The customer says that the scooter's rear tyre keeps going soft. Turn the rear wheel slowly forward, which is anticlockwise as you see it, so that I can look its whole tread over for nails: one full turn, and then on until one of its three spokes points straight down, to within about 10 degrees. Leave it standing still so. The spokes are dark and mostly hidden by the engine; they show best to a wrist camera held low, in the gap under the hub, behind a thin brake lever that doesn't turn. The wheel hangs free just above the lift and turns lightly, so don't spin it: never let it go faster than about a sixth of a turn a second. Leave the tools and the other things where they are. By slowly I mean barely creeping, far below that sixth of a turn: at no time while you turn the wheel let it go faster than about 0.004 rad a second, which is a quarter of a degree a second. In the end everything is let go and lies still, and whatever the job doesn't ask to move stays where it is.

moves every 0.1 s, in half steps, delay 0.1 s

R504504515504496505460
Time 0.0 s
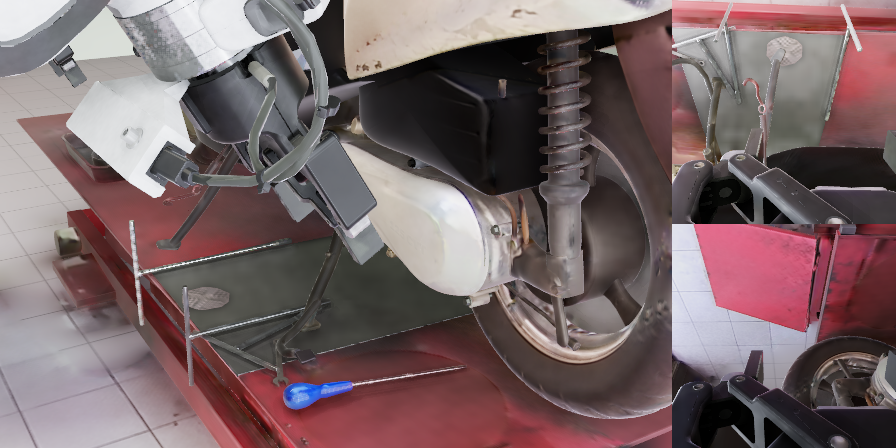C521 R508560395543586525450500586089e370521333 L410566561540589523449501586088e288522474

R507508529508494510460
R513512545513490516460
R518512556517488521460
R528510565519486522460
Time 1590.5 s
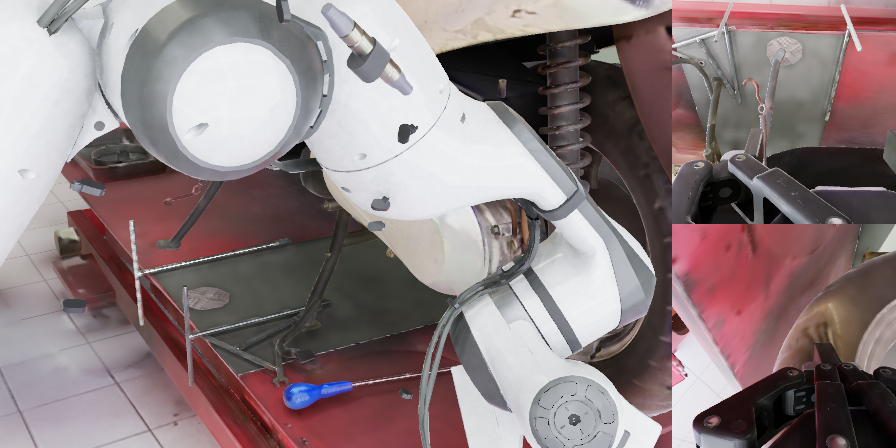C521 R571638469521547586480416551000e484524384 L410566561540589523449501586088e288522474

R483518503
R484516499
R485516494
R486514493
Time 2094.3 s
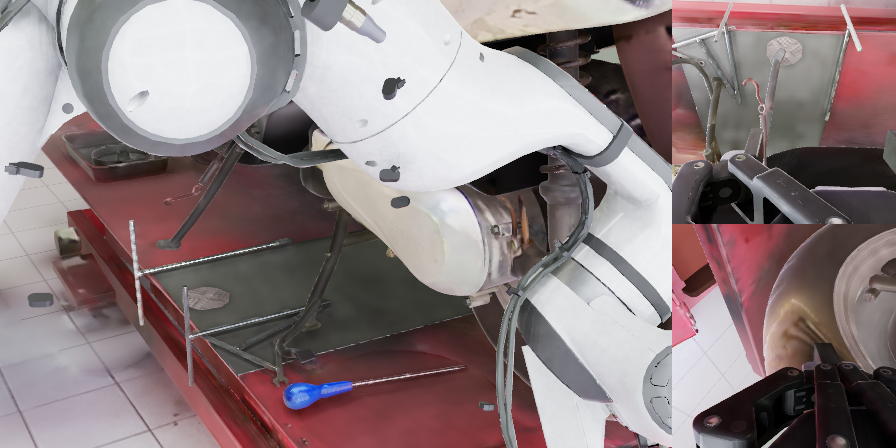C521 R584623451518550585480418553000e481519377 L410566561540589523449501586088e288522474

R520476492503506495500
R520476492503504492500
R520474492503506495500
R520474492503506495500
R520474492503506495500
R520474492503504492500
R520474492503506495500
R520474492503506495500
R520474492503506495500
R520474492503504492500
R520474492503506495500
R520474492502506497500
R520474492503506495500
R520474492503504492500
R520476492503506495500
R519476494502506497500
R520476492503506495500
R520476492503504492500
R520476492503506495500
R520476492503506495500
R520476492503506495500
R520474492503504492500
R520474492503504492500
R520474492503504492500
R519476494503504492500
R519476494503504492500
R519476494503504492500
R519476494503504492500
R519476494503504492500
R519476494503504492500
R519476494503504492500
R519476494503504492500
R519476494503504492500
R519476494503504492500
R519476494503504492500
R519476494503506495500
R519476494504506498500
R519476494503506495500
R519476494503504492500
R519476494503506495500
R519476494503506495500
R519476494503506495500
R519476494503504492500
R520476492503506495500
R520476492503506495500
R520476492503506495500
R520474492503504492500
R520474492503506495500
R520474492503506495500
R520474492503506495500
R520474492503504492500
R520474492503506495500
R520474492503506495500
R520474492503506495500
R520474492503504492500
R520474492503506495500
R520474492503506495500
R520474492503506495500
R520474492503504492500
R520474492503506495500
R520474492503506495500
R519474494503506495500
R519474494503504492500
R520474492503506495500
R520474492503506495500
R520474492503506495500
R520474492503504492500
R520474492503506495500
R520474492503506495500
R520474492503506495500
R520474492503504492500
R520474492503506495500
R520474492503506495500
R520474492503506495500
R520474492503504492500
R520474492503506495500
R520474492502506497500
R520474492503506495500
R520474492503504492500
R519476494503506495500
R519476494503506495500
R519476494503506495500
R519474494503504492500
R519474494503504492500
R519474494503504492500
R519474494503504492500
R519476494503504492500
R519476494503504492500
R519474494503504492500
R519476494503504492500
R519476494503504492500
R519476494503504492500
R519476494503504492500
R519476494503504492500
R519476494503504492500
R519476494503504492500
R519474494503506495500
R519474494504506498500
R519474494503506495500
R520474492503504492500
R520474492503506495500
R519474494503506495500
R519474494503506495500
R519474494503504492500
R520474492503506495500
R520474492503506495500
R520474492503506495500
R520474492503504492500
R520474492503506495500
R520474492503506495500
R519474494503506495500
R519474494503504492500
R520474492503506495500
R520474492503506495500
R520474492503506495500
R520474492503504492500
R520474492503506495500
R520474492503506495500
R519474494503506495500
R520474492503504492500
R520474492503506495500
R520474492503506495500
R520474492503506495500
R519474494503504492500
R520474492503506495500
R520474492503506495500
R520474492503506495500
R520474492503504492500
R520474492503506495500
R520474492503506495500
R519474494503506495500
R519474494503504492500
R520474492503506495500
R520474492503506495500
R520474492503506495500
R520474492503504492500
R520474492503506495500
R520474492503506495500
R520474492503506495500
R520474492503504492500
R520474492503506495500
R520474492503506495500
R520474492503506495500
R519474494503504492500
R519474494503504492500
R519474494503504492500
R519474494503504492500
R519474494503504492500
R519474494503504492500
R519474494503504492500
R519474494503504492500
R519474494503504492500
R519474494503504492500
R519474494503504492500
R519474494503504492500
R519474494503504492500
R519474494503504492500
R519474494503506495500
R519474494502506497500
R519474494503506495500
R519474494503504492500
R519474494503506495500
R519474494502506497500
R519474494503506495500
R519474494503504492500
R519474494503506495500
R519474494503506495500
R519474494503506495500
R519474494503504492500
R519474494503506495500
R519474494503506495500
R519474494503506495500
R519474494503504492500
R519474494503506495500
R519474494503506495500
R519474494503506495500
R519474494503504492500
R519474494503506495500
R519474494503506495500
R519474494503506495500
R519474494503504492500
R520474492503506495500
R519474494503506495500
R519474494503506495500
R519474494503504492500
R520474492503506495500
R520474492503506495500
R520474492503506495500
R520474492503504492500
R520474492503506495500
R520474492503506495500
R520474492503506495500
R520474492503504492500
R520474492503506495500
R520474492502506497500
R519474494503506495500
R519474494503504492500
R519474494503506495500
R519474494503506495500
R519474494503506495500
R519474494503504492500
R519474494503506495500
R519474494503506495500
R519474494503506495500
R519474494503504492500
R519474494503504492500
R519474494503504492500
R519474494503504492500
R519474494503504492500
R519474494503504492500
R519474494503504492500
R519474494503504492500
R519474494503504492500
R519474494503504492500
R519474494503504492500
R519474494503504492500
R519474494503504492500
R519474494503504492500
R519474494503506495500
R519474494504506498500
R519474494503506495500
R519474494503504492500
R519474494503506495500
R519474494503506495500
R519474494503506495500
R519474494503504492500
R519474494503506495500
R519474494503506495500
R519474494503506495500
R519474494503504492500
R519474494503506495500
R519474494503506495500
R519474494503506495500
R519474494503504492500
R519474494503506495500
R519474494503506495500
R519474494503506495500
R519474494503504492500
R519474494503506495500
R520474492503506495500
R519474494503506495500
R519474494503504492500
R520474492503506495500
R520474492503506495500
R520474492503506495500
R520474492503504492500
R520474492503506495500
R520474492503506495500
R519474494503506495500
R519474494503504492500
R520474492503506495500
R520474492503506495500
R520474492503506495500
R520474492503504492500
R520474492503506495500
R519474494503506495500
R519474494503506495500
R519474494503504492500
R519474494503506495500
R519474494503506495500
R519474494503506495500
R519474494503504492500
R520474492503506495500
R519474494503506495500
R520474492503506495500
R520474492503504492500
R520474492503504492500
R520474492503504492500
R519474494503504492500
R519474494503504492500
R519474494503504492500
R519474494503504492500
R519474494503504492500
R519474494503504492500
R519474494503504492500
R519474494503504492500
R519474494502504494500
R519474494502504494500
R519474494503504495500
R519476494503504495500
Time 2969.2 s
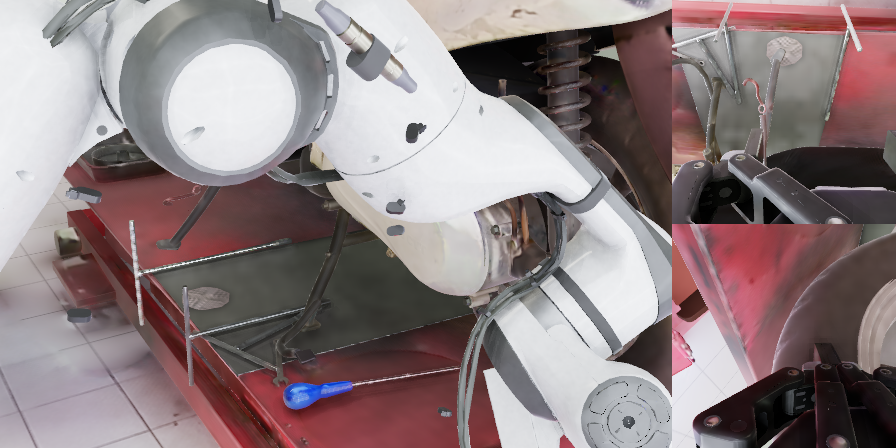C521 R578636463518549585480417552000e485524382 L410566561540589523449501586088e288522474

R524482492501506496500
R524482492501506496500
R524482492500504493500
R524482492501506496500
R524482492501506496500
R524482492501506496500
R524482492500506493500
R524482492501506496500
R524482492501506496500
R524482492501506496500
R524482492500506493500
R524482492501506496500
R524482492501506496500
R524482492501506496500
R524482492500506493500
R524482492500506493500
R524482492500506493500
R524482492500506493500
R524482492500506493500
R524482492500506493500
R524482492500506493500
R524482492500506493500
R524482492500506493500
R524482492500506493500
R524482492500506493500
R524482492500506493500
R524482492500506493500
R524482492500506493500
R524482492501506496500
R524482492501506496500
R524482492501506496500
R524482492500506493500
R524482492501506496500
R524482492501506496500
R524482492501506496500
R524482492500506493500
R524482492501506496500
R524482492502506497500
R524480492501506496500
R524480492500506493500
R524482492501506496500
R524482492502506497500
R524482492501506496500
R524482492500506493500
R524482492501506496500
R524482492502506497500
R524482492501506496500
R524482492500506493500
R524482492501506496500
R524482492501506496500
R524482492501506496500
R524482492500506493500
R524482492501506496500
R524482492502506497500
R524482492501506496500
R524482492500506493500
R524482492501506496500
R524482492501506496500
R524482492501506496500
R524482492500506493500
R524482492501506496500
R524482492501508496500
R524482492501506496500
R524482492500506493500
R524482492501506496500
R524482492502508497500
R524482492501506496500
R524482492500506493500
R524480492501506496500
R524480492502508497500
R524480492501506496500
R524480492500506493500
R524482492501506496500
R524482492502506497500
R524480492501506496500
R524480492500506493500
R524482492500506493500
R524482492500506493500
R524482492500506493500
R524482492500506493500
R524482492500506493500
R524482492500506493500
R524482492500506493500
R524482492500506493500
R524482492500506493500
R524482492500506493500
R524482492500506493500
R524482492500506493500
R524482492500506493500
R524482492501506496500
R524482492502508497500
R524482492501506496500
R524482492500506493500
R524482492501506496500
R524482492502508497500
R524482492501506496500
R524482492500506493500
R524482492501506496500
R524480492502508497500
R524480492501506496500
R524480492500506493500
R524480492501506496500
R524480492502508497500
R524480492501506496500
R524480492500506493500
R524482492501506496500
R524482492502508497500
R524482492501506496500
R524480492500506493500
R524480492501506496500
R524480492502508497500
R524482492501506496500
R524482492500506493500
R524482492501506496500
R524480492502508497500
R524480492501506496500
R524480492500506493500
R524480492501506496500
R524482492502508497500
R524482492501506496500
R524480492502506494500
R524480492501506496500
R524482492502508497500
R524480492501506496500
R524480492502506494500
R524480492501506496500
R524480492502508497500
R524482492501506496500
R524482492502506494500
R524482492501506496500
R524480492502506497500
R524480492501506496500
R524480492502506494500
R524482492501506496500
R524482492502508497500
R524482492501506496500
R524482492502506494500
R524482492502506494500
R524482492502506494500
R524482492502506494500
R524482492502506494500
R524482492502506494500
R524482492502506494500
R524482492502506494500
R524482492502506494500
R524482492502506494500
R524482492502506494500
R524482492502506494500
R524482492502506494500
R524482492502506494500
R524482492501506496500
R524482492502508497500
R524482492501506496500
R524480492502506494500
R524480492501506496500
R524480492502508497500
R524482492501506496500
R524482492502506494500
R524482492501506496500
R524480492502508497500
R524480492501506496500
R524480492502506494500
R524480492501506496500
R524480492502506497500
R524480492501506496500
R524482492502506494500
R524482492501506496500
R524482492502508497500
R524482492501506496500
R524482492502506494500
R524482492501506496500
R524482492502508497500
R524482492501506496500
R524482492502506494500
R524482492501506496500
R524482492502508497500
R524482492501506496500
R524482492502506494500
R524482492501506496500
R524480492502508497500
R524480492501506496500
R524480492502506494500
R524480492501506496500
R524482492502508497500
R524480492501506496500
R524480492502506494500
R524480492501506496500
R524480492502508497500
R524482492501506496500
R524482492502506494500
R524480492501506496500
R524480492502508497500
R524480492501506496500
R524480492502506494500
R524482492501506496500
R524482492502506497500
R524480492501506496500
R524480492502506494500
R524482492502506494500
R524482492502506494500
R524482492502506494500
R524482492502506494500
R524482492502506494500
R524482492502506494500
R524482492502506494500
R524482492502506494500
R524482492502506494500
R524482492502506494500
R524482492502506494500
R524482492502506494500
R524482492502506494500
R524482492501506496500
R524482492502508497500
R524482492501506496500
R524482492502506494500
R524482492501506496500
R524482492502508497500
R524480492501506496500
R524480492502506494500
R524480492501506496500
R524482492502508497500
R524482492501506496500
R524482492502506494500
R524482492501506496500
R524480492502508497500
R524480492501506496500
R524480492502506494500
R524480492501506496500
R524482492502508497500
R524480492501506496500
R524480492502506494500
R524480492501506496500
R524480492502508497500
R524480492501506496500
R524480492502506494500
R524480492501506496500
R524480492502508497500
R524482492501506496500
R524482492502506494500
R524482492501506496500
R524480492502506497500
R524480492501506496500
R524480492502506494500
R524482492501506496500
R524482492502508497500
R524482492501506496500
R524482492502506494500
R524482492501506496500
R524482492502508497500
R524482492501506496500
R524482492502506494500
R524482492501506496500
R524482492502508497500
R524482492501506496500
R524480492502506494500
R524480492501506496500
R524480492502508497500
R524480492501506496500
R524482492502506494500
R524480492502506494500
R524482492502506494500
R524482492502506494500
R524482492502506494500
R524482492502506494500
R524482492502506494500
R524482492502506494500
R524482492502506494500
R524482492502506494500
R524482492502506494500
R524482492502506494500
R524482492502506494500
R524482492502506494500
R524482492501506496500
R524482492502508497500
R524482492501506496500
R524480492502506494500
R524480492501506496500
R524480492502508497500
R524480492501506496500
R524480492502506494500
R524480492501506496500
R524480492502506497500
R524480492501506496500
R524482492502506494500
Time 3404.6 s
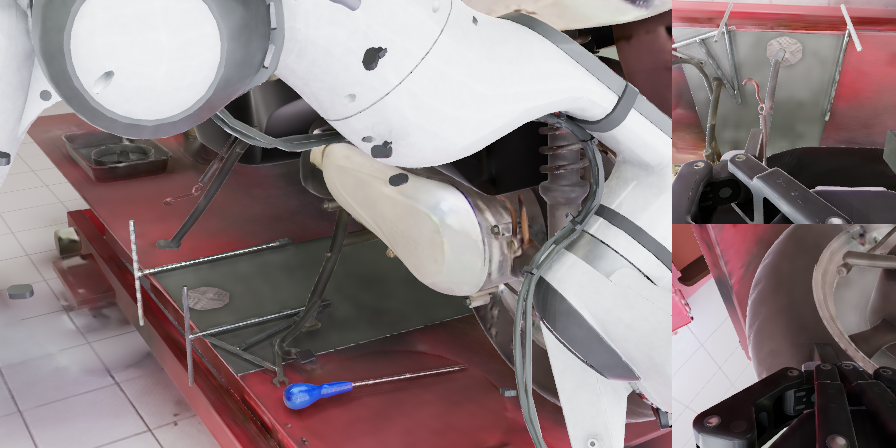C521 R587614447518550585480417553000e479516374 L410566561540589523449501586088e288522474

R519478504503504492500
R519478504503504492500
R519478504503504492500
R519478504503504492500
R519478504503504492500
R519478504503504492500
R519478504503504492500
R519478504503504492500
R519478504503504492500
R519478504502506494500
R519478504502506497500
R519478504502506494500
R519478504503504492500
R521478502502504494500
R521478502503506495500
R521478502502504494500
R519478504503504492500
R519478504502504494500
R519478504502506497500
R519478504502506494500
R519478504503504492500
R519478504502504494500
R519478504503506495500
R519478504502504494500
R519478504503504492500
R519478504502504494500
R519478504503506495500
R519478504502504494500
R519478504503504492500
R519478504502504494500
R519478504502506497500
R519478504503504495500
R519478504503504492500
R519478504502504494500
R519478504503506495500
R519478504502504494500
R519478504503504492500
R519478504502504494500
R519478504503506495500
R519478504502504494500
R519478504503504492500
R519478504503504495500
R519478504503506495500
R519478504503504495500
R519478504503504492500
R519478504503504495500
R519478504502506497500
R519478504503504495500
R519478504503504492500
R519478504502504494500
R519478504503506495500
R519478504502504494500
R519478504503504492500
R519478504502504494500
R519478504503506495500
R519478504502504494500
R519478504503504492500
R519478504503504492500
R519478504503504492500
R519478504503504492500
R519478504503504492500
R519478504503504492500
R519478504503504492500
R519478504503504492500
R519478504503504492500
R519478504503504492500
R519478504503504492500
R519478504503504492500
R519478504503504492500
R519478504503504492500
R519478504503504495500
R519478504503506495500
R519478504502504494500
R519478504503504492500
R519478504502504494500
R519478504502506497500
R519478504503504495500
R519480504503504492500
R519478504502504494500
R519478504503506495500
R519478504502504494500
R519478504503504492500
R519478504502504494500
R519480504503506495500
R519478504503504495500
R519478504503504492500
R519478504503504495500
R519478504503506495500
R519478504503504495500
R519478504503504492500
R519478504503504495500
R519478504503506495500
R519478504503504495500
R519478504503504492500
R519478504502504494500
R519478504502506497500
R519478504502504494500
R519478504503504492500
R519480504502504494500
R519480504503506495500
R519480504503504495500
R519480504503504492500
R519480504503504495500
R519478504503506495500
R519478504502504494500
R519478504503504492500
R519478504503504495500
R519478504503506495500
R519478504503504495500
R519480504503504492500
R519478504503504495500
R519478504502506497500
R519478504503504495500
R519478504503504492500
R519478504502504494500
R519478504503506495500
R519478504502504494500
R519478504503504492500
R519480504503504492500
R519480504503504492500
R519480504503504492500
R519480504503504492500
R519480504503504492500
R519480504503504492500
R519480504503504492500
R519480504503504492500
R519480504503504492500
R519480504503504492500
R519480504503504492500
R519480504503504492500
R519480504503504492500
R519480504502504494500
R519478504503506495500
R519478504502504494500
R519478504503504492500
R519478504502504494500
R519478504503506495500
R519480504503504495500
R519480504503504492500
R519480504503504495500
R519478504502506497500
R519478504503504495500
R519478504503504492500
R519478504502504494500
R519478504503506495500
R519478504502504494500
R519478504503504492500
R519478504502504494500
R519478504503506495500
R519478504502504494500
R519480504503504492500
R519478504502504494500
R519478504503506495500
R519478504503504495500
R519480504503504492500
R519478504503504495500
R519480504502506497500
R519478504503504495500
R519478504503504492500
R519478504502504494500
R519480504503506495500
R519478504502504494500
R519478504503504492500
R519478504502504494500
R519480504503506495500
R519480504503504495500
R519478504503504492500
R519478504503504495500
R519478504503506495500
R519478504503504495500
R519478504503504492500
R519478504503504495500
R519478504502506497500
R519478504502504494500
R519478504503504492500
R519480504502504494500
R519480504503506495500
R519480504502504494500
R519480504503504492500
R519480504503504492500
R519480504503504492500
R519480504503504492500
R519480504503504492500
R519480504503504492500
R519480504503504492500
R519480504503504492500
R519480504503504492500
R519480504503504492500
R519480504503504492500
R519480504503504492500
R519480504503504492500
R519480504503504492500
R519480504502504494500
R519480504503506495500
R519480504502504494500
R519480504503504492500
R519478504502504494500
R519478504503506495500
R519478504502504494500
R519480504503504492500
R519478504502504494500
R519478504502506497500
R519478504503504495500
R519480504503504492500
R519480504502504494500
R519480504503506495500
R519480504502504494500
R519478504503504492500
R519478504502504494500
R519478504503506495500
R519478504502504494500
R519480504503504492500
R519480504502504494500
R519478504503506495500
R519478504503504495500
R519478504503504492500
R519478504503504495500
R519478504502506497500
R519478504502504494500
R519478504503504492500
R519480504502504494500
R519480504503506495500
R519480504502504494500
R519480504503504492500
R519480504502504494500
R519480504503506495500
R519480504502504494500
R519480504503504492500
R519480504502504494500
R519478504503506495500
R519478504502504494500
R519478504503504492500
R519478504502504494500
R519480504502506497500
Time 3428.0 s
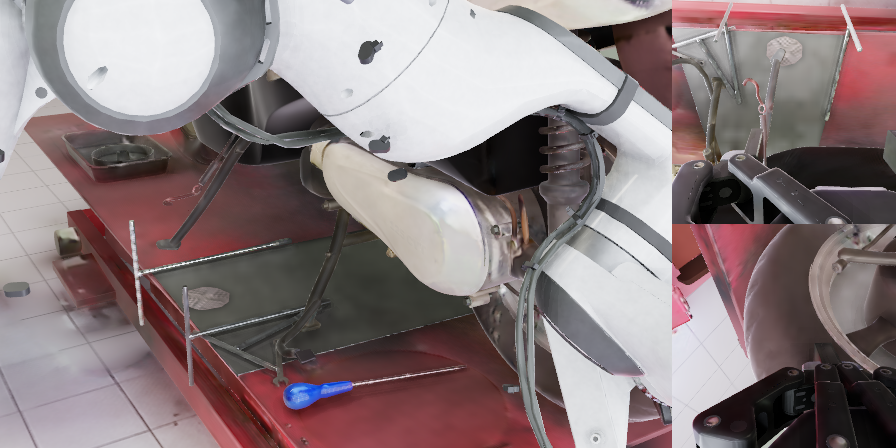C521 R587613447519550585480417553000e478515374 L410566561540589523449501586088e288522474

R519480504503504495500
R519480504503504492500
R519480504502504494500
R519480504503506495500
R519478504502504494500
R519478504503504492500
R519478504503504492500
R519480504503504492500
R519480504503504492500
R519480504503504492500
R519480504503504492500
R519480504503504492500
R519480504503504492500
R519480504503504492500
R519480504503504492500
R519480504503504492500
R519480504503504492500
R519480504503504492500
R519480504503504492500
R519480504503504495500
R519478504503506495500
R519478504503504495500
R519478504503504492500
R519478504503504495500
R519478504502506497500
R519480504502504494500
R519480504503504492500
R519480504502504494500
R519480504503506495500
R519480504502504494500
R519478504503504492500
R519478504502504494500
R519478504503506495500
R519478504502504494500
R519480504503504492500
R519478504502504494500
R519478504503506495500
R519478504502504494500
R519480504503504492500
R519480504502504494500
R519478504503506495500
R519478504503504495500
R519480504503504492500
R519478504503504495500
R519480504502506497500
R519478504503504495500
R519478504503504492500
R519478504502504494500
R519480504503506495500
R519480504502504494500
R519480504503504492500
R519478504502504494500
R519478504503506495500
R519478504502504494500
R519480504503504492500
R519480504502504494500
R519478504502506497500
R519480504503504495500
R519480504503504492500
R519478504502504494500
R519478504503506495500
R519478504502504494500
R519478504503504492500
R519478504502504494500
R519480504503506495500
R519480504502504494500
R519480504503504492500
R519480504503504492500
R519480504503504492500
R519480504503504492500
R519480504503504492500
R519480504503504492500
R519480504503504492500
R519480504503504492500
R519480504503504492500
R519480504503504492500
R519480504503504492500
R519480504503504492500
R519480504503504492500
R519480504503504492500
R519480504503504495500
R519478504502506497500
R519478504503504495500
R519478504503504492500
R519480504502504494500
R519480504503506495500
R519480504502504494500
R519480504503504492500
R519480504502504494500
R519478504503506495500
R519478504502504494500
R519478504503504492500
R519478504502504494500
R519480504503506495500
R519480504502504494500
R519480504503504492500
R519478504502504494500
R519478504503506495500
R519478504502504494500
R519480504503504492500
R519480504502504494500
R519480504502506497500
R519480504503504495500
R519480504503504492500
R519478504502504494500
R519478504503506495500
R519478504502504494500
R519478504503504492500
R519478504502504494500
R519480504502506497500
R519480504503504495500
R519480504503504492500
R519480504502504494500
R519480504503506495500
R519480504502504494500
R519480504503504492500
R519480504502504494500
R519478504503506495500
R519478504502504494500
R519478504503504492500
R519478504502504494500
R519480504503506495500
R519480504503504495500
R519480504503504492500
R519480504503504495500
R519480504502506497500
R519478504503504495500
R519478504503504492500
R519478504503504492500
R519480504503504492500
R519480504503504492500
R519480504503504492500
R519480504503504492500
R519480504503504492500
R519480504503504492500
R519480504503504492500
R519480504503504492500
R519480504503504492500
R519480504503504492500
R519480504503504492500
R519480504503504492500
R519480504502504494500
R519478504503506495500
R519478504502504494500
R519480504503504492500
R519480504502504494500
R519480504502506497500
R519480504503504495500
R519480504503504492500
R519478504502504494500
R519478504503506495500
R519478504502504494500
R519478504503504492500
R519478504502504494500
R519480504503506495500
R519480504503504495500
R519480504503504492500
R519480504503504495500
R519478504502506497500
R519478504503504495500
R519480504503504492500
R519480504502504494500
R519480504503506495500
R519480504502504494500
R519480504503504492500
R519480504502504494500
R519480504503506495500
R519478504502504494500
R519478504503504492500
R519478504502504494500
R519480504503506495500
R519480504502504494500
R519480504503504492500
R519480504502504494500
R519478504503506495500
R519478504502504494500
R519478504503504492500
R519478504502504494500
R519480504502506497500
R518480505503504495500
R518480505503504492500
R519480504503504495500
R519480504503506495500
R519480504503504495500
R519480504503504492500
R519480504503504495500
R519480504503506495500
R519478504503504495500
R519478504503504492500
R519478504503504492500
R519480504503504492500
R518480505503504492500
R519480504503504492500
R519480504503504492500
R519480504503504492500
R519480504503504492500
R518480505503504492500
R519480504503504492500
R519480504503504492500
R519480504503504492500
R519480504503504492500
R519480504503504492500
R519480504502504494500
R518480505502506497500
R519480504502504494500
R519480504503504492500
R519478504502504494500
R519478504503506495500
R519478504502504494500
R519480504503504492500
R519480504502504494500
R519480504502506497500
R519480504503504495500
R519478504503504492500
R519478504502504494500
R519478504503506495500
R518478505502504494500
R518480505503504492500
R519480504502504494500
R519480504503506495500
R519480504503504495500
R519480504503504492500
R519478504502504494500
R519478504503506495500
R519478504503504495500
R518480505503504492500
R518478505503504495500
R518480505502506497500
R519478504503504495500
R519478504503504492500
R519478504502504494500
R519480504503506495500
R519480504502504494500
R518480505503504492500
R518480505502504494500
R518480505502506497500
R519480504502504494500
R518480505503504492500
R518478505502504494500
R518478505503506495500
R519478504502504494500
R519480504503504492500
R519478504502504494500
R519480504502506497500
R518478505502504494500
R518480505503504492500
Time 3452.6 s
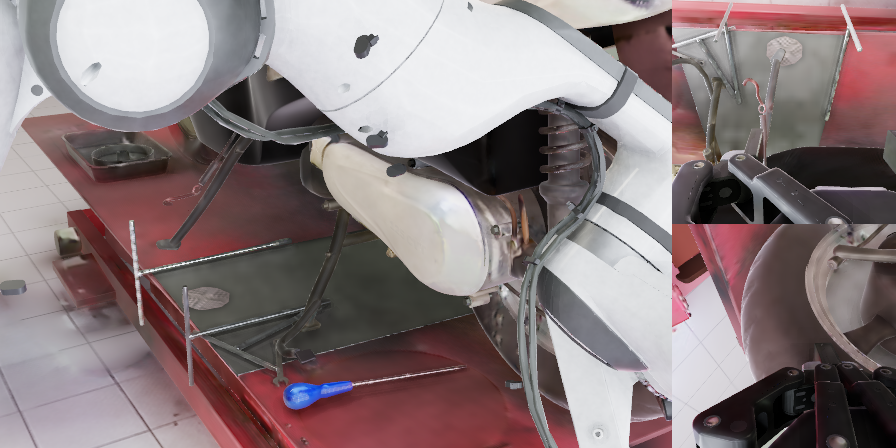C521 R587611446519550585480417553000e478515374 L410566561540589523449501586088e288522474

R518480505502504494500
R518480505503506495500
R518480505502504494500
R518480505503504492500
R518480505503504492500
R518480505503504492500
R518480505503504492500
R518480505503504492500
R518480505503504492500
R518480505503504492500
R518480505503504492500
R518480505503504492500
R518480505503504492500
R518480505503504492500
R518480505503504492500
R518480505503504492500
R518480505503504492500
R518478505502504494500
R518478505503506495500
R518478505502504494500
R518480505503504492500
R518478505503504495500
R518478505503506495500
R518478505503504495500
R519478504503504492500
R519478504503504495500
R519478504502506497500
R518478505503504495500
R518478505503504492500
R518480505502504494500
R518480505503506495500
R518480505502504494500
R518478505503504492500
R518478505502504494500
R518478505503506495500
R518478505502504494500
R518478505503504492500
R518478505502504494500
R518478505503506495500
R518478505502504494500
R518478505503504492500
R518478505502504494500
R518480505503506495500
R518478505503504495500
R518478505503504492500
R518478505503504495500
R518478505503506495500
R518478505503504495500
R518478505503504492500
R518478505503504495500
R518478505502506497500
R518478505503504495500
R518478505503504492500
R518478505502504494500
R518478505503506495500
R518478505502504494500
R518478505503504492500
R518478505502504494500
R518478505503506495500
R518478505502504494500
R518478505503504492500
R518478505502504494500
R518478505503506495500
R518478505503504495500
R518478505503504492500
R518478505503504492500
R518478505503504492500
R518478505503504492500
R518478505503504492500
R518478505503504492500
R518478505503504492500
R518478505503504492500
R518478505503504492500
R518478505503504492500
R518478505503504492500
R518478505503504492500
R518478505503504492500
R518478505503504492500
R518478505503504495500
R518478505503506495500
R518478505503504495500
R518478505503504492500
R518478505503504495500
R518478505503506495500
R518478505503504495500
R519478504503504492500
R519478504503504495500
R518478505503506495500
R518478505503504495500
R518478505503504492500
R518478505503504495500
R518478505502506497500
R518478505503504495500
R518478505503504492500
R518478505502504494500
R518478505503506495500
R518478505502504494500
R518478505503504492500
R518478505502504494500
R518478505503506495500
R518478505502504494500
R518478505503504492500
R518478505502504494500
R518478505503506495500
R518478505503504495500
R518478505503504492500
R518478505503504495500
R518478505502506497500
R518478505503504495500
R518478505503504492500
R518478505502504494500
R518478505503506495500
R518478505502504494500
R518478505503504492500
R518478505502504494500
R518478505503506495500
R518478505502504494500
R518478505503504492500
R518478505503504495500
R518478505503506495500
R518478505503504495500
R518478505503504492500
R518478505503504495500
R518478505503506495500
R518478505503504495500
R518478505503504492500
R518478505503504492500
R518478505503504492500
R518478505503504492500
R518478505503504492500
R518478505503504492500
R518478505503504492500
R518478505503504492500
R518478505503504492500
R518478505503504492500
R518478505503504492500
R518478505503504492500
R518478505503504492500
R518478505503504492500
R518478505503504495500
R518478505503506495500
R518478505503504495500
R518478505503504492500
R518478505503504495500
R518478505503506495500
R518478505503504495500
R518478505503504492500
R518478505503504495500
R518478505503506495500
R518478505503504495500
R518478505503504492500
R518478505503504495500
R518478505503506495500
R518478505503504495500
R518478505503504492500
R518478505503504495500
R518478505502506497500
R519478504503504495500
R519478504503504492500
R519478504502504494500
R519478504503506495500
R518478505502504494500
R518478505503504492500
R518478505502504494500
R518478505502506497500
R518478505502504494500
R518478505503504492500
R518478505502504494500
R518478505503506495500
R518478505503504495500
R518478505503504492500
R518478505503504495500
R518478505503506495500
R518478505503504495500
R518478505503504492500
R518478505503504495500
R518478505503506495500
R518478505503504495500
R518478505503504492500
R518478505503504495500
R518478505503506495500
R518478505503504495500
R518478505503504492500
R518478505503504495500
R518478505502506497500
R518478505503504495500
R518478505503504492500
R518478505503504492500
R518478505503504492500
R518478505503504492500
R518478505503504492500
R518478505503504492500
R518478505503504492500
R518478505503504492500
R518478505503504492500
R518478505503504492500
R518478505503504492500
R518478505503504492500
R518478505503504492500
R518478505503504492500
R518478505502504494500
R518478505503506495500
R518478505502504494500
R518478505503504492500
R518478505502504494500
R518478505503506495500
R518478505502504494500
R518478505503504492500
R518478505503504495500
R518478505503506495500
R518478505503504495500
R518478505503504492500
R518478505503504495500
R518478505503506495500
R518478505503504495500
R518478505503504492500
R518478505503504495500
R518478505503506495500
R518478505503504495500
R518478505503504492500
R518478505503504495500
R518478505502506497500
R518478505503504495500
R518478505503504492500
R518478505502504494500
R518478505503506495500
R518478505502504494500
R518478505503504492500
R518478505502504494500
R518478505503506495500
R518478505502504494500
R518478505503504492500
R518478505503504495500
R518478505503506495500
R518478505503504495500
R518478505503504492500
R518478505503504495500
R518478505503506495500
R518478505503504495500
R518478505503504492500
R518478505503504495500
R518478505502506497500
R518478505503504495500
R518478505503504492500
R518478505502504494500
R518478505503506495500
R518478505502504494500
R518478505503504492500
R518478505503504492500
R518478505503504492500
R518478505503504492500
R518478505503504492500
R518478505503504492500
R518478505503504492500
R518478505503504492500
R518478505503504492500
R518478505503504492500
R518478505503504492500
R518478505503504492500
R518478505503504492500
R518478505503504492500
R518478505502504494500
R518478505503506495500
R518478505503504495500
R518478505503504492500
R518478505503504495500
R518478505503506495500
R518478505503504495500
R518478505503504492500
R518478505503504495500
R518478505503506495500
R518478505503504495500
R518478505503504492500
R518478505503504495500
R518478505502506497500
R518478505503504495500
R518478505503504492500
